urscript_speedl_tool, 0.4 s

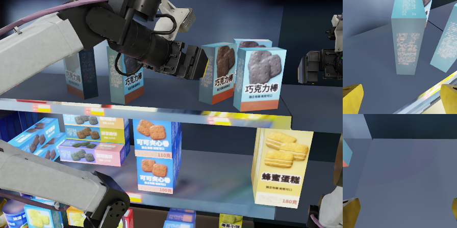R 360 168 624, 11 55 83, 99 0 -13, 94. L 27 132 595, 58 43 69, 76 1 -65, 77. Camera 487, 0 38 93, 100 0 0

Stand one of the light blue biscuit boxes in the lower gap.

speedl(in_tool([0.000, 0.000, 0.000, 0.00, 0.00, 0.00]), a=5) # right
rq_move(0) # right
speedl(in_tool([0.030, 0.019, 0.085, -0.10, 0.15, 0.02]), a=5) # left
rq_move(51) # left
